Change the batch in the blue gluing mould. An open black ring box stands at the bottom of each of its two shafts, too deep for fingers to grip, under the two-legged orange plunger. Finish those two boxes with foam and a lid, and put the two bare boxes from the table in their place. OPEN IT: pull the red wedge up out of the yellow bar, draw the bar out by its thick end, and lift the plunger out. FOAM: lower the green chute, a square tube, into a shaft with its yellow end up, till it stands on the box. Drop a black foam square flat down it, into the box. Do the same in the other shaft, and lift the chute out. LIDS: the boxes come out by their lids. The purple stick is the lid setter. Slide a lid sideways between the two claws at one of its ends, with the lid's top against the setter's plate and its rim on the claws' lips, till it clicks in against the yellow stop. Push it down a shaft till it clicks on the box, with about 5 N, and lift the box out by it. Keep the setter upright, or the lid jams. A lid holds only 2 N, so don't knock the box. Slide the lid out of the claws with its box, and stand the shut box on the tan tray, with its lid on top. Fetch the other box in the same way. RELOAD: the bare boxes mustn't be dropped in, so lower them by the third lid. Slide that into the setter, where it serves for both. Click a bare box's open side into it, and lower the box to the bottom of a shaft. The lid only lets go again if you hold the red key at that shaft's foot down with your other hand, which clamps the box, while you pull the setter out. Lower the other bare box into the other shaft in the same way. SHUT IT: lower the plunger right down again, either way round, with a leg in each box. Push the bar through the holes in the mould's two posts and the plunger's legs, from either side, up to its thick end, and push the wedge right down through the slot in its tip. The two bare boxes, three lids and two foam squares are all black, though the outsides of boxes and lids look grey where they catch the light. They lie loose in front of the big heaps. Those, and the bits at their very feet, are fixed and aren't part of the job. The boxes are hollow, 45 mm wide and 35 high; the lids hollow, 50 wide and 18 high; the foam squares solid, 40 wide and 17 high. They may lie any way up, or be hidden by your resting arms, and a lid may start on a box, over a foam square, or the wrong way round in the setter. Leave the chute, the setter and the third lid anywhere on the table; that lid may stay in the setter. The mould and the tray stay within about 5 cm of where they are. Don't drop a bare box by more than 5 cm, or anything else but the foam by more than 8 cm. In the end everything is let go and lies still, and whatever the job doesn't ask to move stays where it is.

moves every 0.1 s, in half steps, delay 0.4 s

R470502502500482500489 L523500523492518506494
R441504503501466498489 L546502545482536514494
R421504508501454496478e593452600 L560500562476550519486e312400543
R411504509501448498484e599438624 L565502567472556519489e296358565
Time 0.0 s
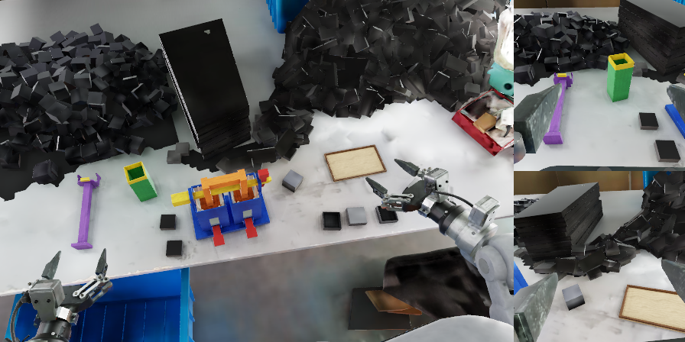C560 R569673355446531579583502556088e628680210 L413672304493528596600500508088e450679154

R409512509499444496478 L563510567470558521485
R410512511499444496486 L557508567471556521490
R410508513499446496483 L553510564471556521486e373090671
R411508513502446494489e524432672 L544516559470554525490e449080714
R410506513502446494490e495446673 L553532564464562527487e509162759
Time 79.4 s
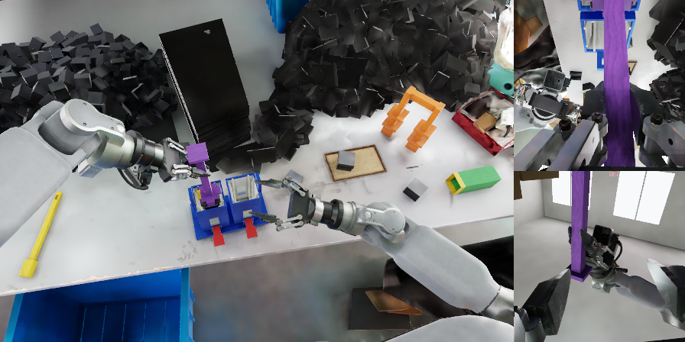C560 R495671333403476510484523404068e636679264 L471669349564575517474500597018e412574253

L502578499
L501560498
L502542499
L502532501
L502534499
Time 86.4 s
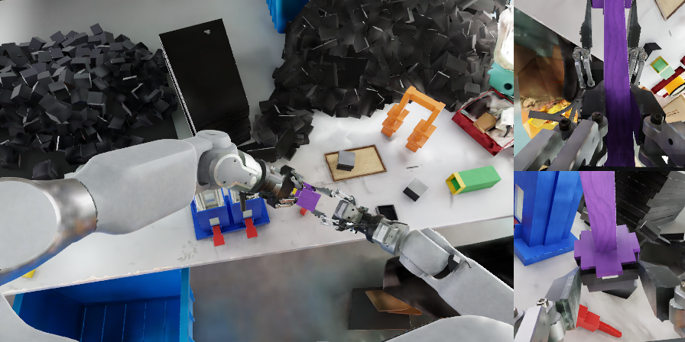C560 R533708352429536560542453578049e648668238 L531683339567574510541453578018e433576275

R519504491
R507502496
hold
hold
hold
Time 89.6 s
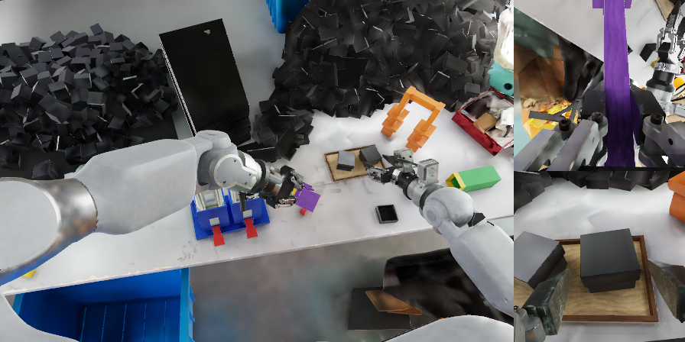C560 R586725393472557577594501533068e644673249 L531683339566574510541453578018e433576275

hold
hold
hold
hold
hold
R508474479
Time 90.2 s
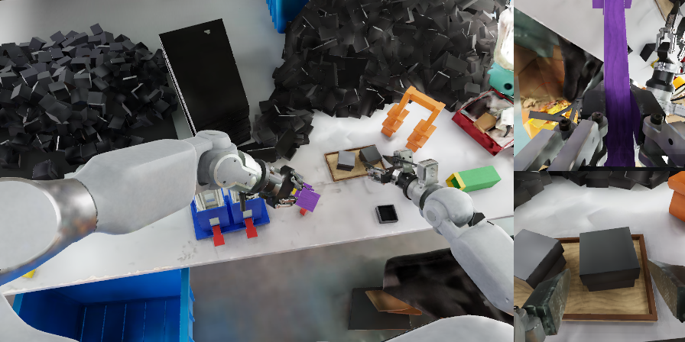C560 R586725393472557577594501533068e645672249 L531683339566574510541453578018e433576275

R515450459
R516448432504504501500
R515462413508506500500e526452412
R509494389510510503500e512460385
R508516376510512501500
R506530369509514505500
R508528372511516505500
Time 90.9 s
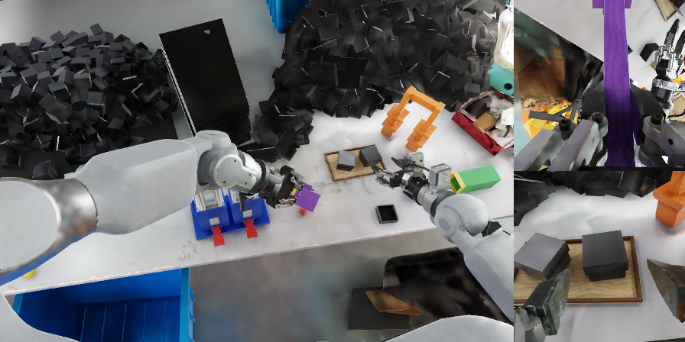C560 R590717384474555579595501531068e647668240 L531683339566574510541453578018e433576275

R509528374511516505500
R507530375509514505500
R506526394505512503500
R505522412505512503500e453474421
R500510452503506503500e467490454
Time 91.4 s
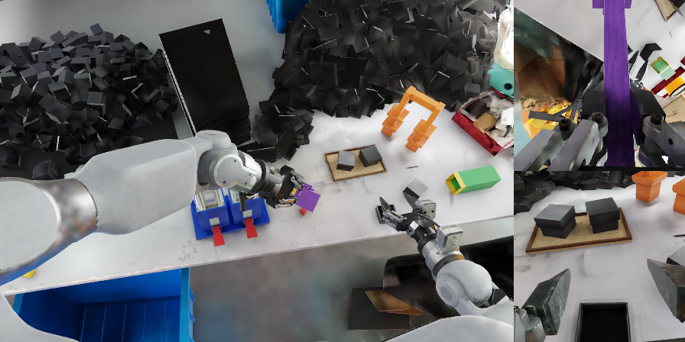C560 R593719356483544588598499519068e644661210 L531683339566574510541453578018e433576275

R501508482
hold
hold
hold
hold
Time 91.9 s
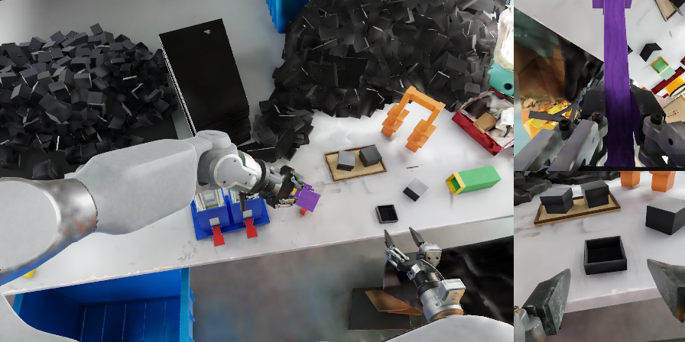C560 R594724336489538592599501511068e635655191 L531683339566574510541453578018e433576275

R496522524498502499500
R489544549
R485540556
R489530547
R495516526501500498468
R497506512501500498468
R497500503500500500475
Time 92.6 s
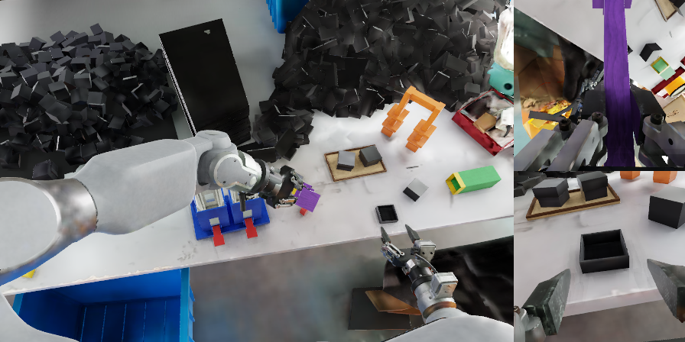C560 R594728340490540591599501510068e634660194 L531683339566574510541453578018e433576275

R497500503500500500487
R498500501500500500487
R498500501500500500487
hold
hold
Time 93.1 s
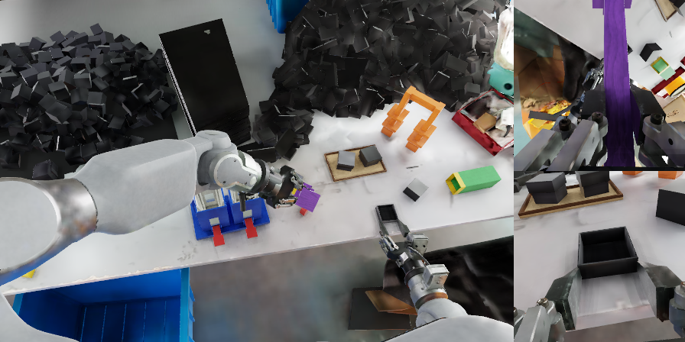C560 R593732346491539591599500510049e634666198 L531683339566574510541453578018e431577274

R498460501502500499490 L479466503491496487490
R498420501505500497490 L459432508480494474490
R485390502523496483490 L437406525474488466490
R475388501537494471490 L435398526469488461490e420562468
R463402498544494466490 L431394527469488461490e423572469
R459410497549494464490 L433396527469488461490
R461418498549494464490 L446412523476492467490
R465422501550494462490 L453430521480492474490
R467420501550494462490e475536510 L474466512489494487490e476534489
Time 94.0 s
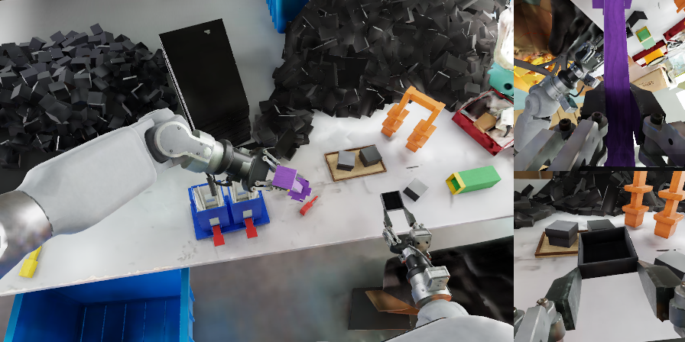C560 R590711347493522597598482511049e634663196 L520664340583555499525464590018e419583268

R468422504550494462490e477538515 L490490508e483528493
R470422504550494462490
R472420505552494460490
R470422504552494460490
R469424506550494460490
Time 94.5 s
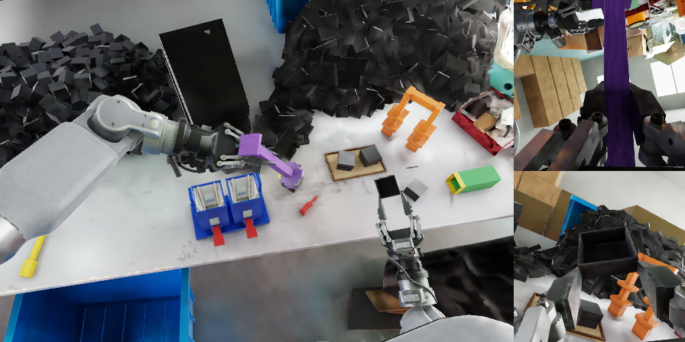C560 R579687346487480597583445500049e630669198 L509647344593535496513476596018e410593264

R467432506550494460490 Le490520497
R467438506552492460490 Le490524497
R467452506552492460490
R467458508553494458490
R469470508553496458490
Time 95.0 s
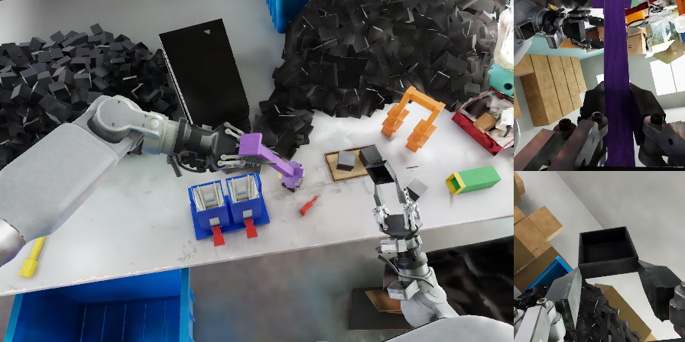C560 R571669346470449581562425476049e629677206 L509647344594535497513475596018e409595264

R467476508553494458490
R469490508553494458490
R469496508553494458490 Le492518498
R469504508550494460490 Le492518498
R469508508550494460490
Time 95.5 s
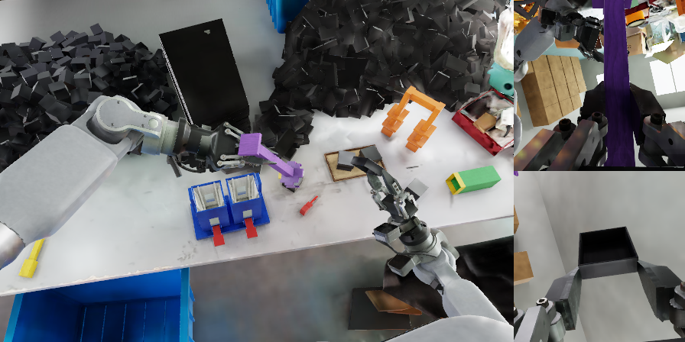C560 R560658345441434546533427440049e634682227 L509647344594535497513476596018e408598263

R469510506553494458490
R469508506553492458490
R467508506553492458490
R467508506552494460490e533442571
R467508506552494460490e536432566
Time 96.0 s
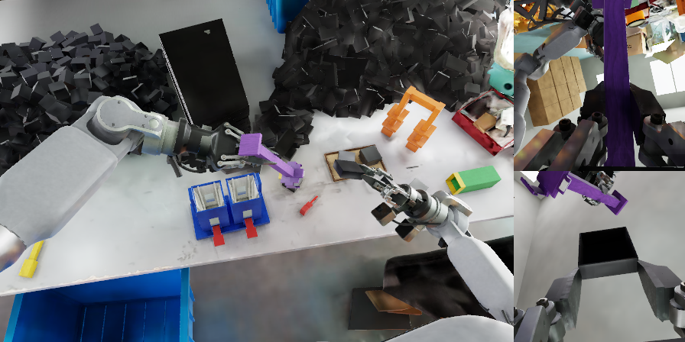C560 R551659344418445517516450415049e638680247 L509647344594535496513476596018e407600263

R464514503551492456490
R467506499543492464490 Le494514498
R471500499536494473490 Le494516498
R484500498521496485490e516464519
R494494498507498496490e512474509
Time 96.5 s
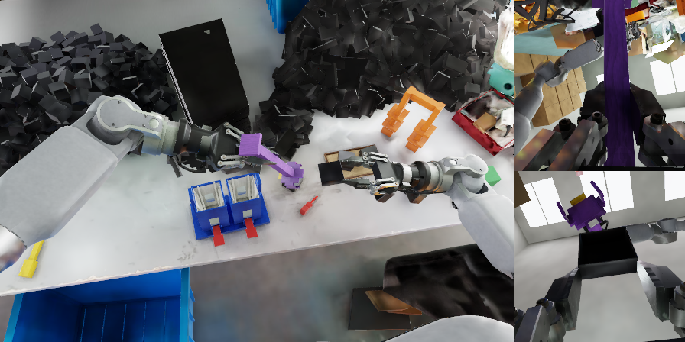C560 R542665345402482491510494401049e645668266 L509647344594535496513476596018e407600263

hold
hold
hold
hold
hold
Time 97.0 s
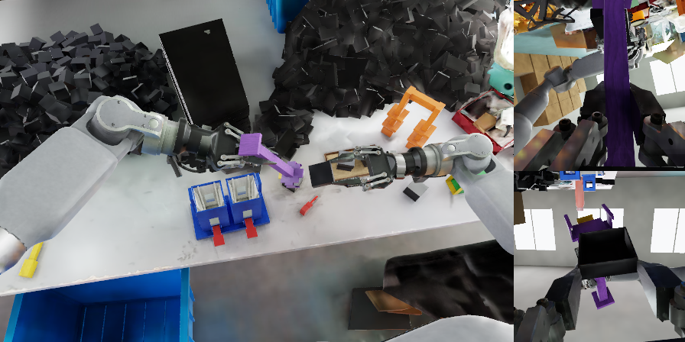C560 R538666345401501486514512402049e649659272 L509647344594535497513476596018e407602263

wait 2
R485504502
R470510504498500499490
R462508502
R462500502e495496517
R478496506e502486517
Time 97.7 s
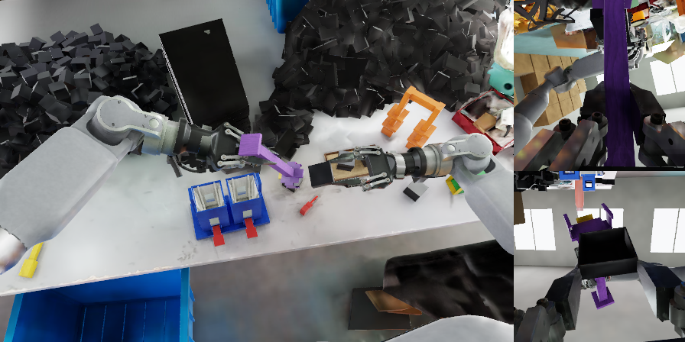C560 R537666345401501486514513402049e648659272 L509647344594535496513476596018e406602263

R494496507
R497496503506514502490
R494500498511528505490
R495504486511528505490 L501504496
R495506486509526505490 L502504494
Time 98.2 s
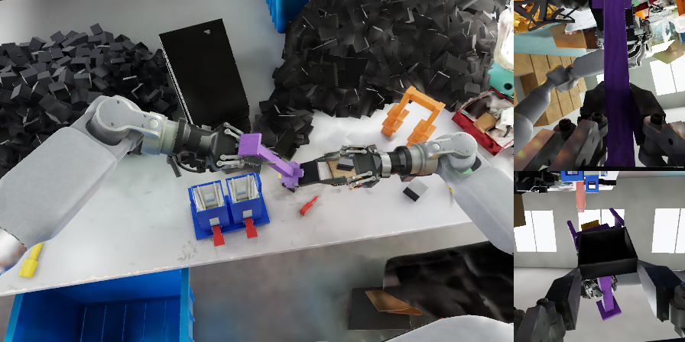C560 R531667347401502486514511402049e647659275 L509647344594535497513476596018e406602263

R490508491509520498490 L503504497
R484510491508514494490 L503502497
R478510496506508493490 L503498497
R475512500502504494490
R469514506
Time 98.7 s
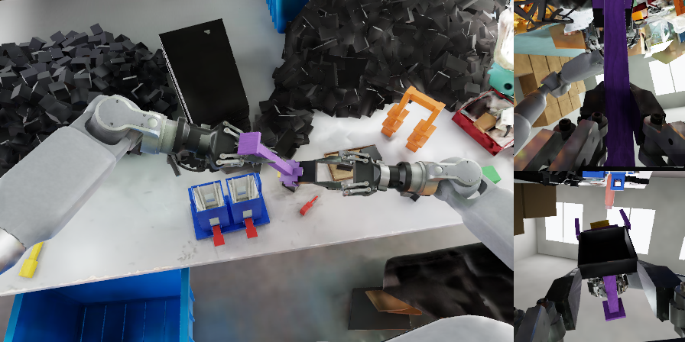C560 R529667346400499507493521402049e653655265 L508647345594535497512475596018e406602263

R467514508499502496490
R478508506500502494490e498498514 L499498504
R491500502500502492490
R498498499500502494490
hold
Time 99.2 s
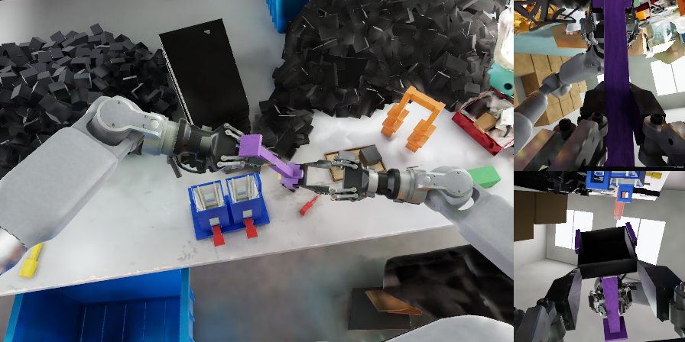C560 R523671346401504512489524404049e654655264 L509647344594535496513476596018e406602263

hold
hold
hold
R499500498500500500520
R501498498500500500520
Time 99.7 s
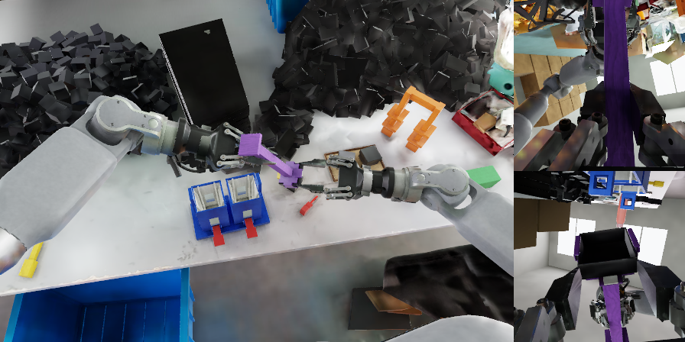C560 R521671347401508514489524404049e654653266 L509647344594535496513476596018e406602263

R501500498500498500517
R502504501500500500506
R532488496498502501500 L497500503
R562472486496502501500
R554482485478506506500
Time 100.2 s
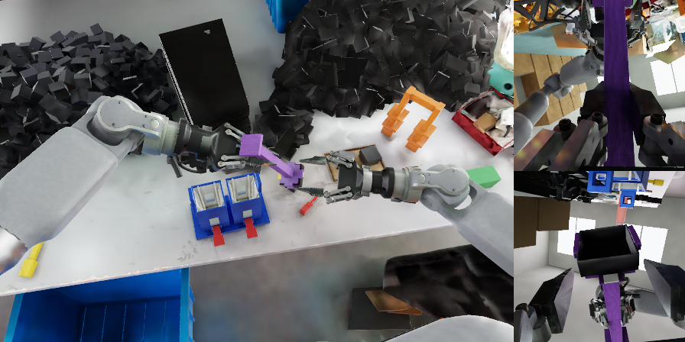C560 R521671347401508514489524404065e654652265 L509647344594535496513476596018e407602263

R530496489461510514500
R515506490442516524500
R513504491430520531500
R511506489423522531500
R511506490423522531500e500512438
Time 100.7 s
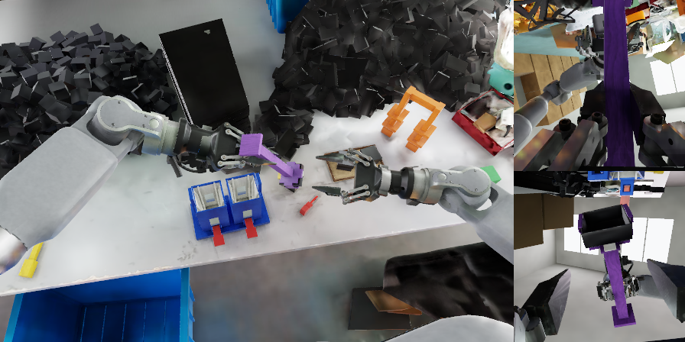C560 R529666345402504517484513402068e658645260 L509647344594535496513476596018e407602263

R509504490425522534500e498510439
R507508489425522534500
R506514493425522532500
R505516497427520532500
R501524502427520534500
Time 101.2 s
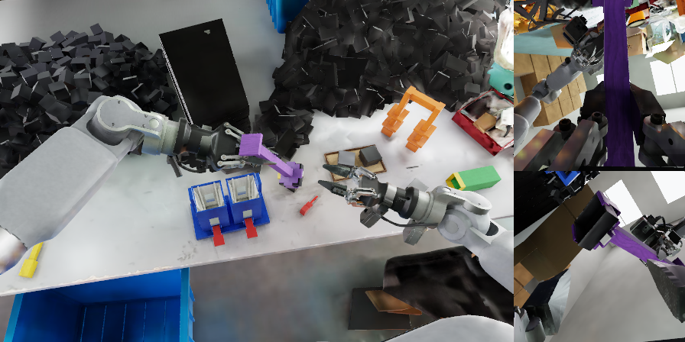C560 R533666345407494537472446420068e658650247 L509647344594535496513476596018e407602263

R500532506427522534500
R497544512427522532500
R495550517427522532500
R493556525427522534500
R492560531429522535500
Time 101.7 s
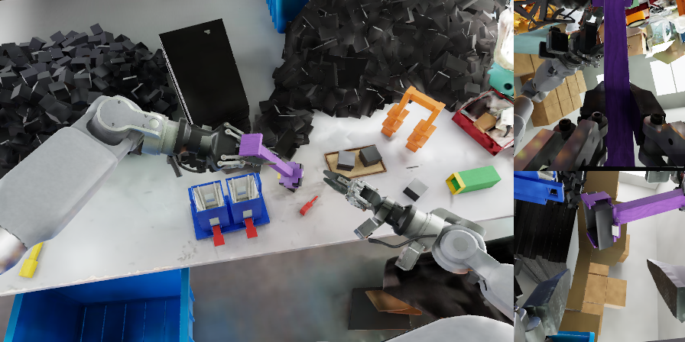C560 R535670347418501558485403480068e655654235 L509647344594535496513476596018e407602263

R490566537429522533500
R492572544427524532500
R492574545427524532500
R491576549429524535500
R490578551429524535500
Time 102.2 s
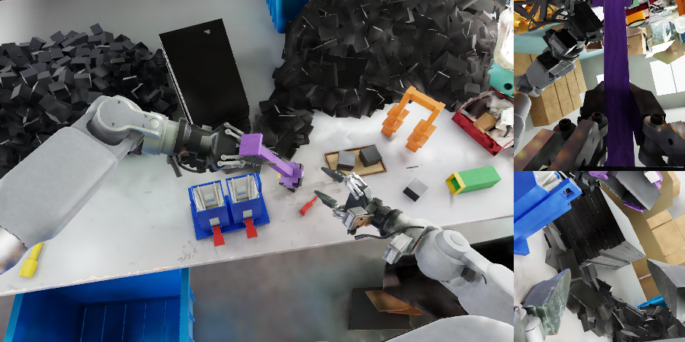C560 R535686353428522566517413547068e651663235 L509647344594535496513476596018e407602263

R492580554429524533500
R493568550441520528500
R494558546453516522500
R499532529474510512500e480514530
R500508515493504502500e498500514
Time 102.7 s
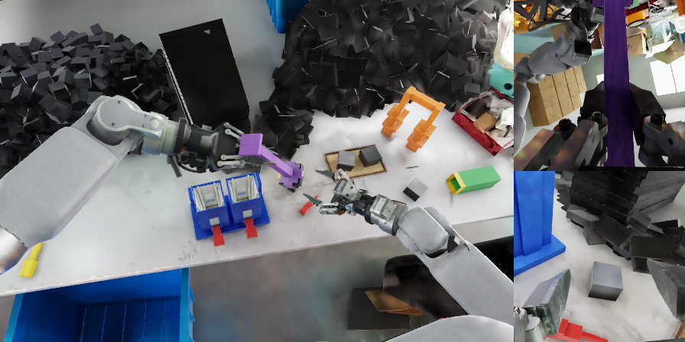C560 R533708362432545558550471582068e640678244 L509647344594535496513476596018e407602263

R501502504
hold
hold
R503500503
hold
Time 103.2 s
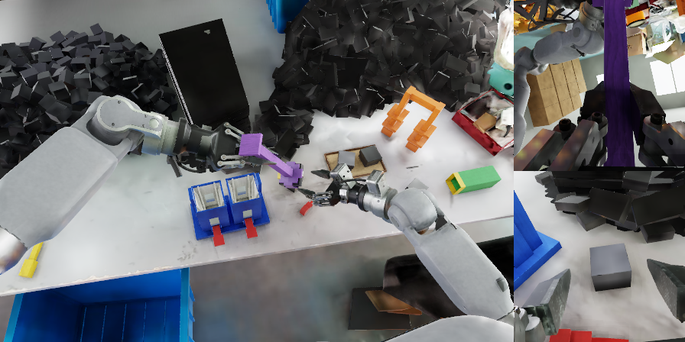C560 R532717369430551550559500581068e632685252 L509647344594535496513476596018e407602263

R485524517
R467548529
R462550527
R468540520e483508531
R482520512500498500463e498498522
R493510502500498500463
R499500502500500500472
R500500500500500500489
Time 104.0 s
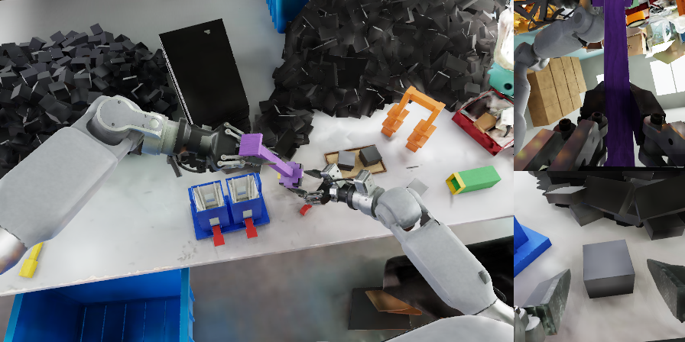C560 R527725373431551551559500581068e628688256 L509647344594535496513476596018e407602263

R498500499500500500489
R498500499500500500489
R501460498504498499490
R503420497507496498490
R517406490530490487490
R528418481550482476490
R537440464563476467490e587420470 L495514503498500499490
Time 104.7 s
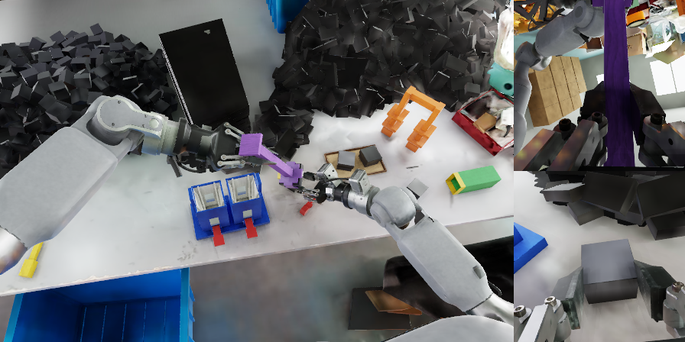C560 R525726374431552550558500581043e629687258 L509647344594535496513476596018e407602263

R541444463570474463490e586408465 L492528506494502498490
R541454457570472463490 L515552504486504498490
R538456458570472463490 L545570504478504498490
R539460461570474463490 L562586500471506499490
R538460460572474463490 L564592503471508499490
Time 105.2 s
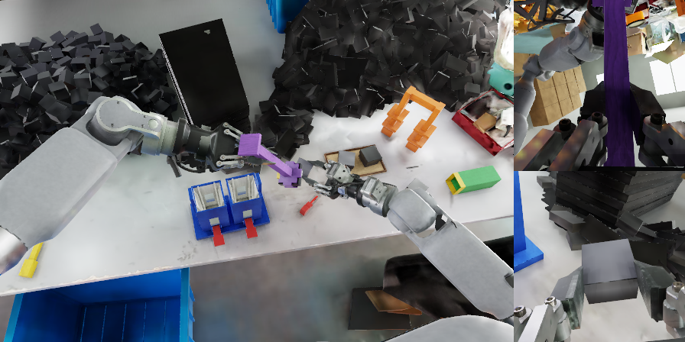C560 R531706372432542560544457579043e641675256 L508648345594534496513476596018e407603264

R538468458570474463490 L551578503475506500490
R538474460570474465490 L540562505480504499490
R539484463569476467490 L517532505490500499490
R540492465569478467490 L508516502
R536502466570478469490
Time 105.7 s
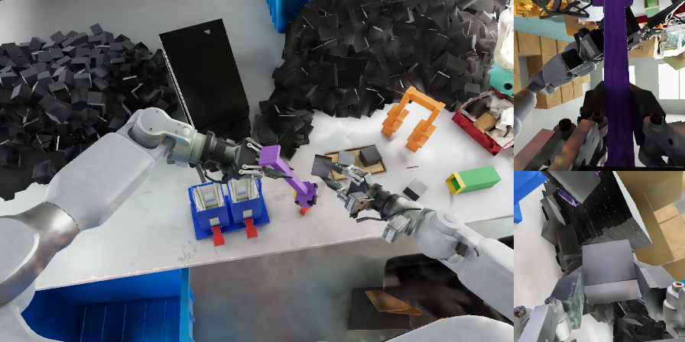C560 R540692364428521566505407536043e655656247 L520666346594531485517495598018e416613275

R534508468570476469490
R531522469570478471490
R527528470570478471490
R522534471572476472490
R522534473574476472490
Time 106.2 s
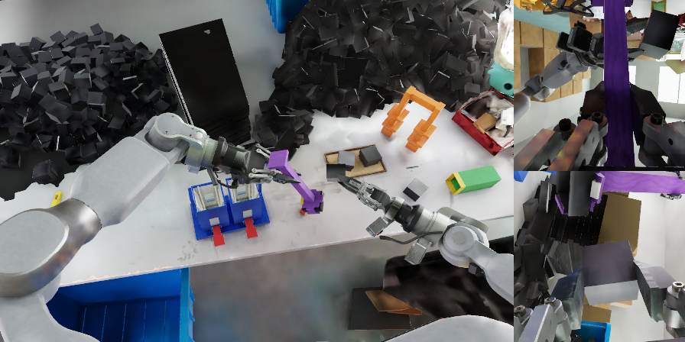C560 R547686354418503557478406474043e658649242 L523672347594529483518501598018e420618280

R519538474571476474490
R517538474571476474490
R516532479560480479490
R514524485548484484490
R508512494525492492490e486530492
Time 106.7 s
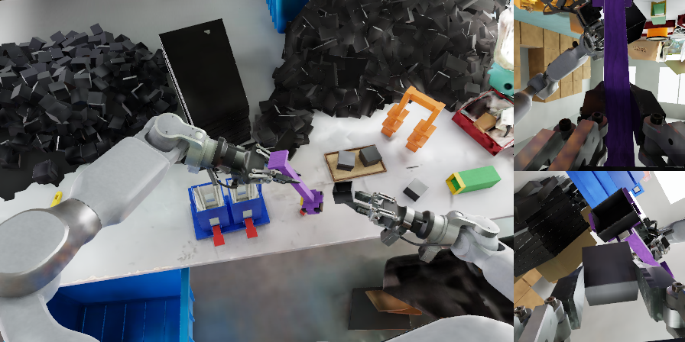C560 R552692344407495535471452417043e658651246 L523672347594529483518502598018e420617280

R503502503506500500490e489526487
R500496506
R501498504
R501498504
R501498504
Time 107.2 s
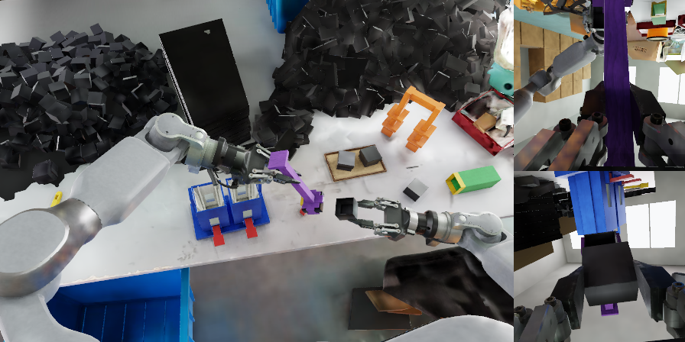C560 R555700337401499517483500401043e655656249 L523672347594529483518502598018e420617280

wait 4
R478514504504496493490
R456528509508492486490
R444532510509490482490
R440530509509488482490e476536527
R444524508508488486490e475538522
R448512509509492490490
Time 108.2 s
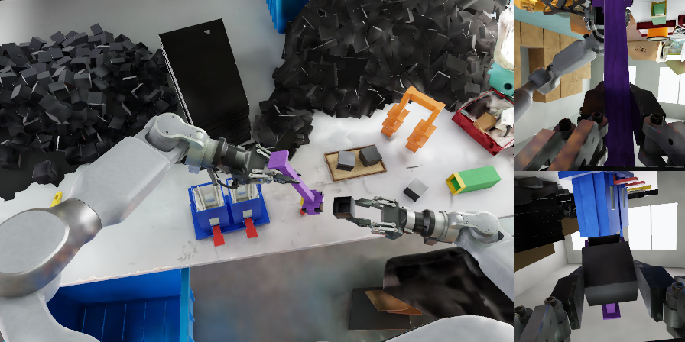C560 R553702339401502517483502401043e654659249 L523672347594529483518502598018e420617280

R465498507506496493490
R477482500
R497482505
R511484511
R508488508493504511490
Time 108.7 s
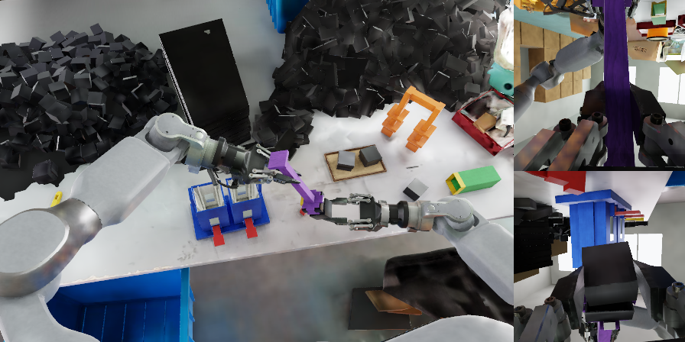C560 R541709342402514510491511401043e650665256 L523672347594529483518502598018e420617280

R496492501486510523490
R490498497485512525490e476544467 L499504496
R491500495486512523490 L499504496
R492494498491508512490
R492492500
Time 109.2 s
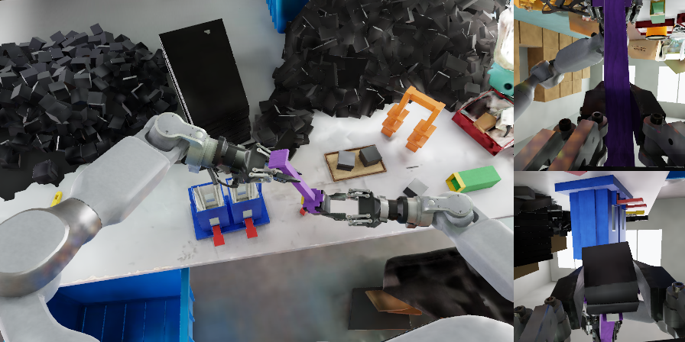C560 R540705343401510510490508401043e649665256 L524671347594529483517501598018e420617280

R490486499
R490486499
R494490498
R498496499
R498496499
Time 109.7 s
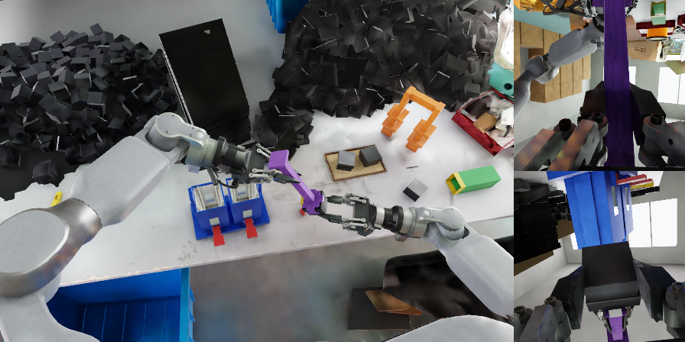C560 R537704342401499516484498401043e646671251 L523672347594529483518501598018e420617280

R498496499
R500496500
hold
hold
hold
R500498500501500502526
